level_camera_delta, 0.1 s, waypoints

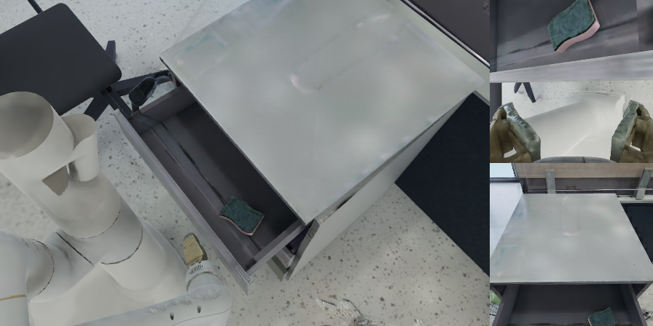R -97 1096 244, -7 79 61, 51 55 -66, 129. Camera 947, 0 91 42, 100 0 0

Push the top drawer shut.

R499517502500499501499
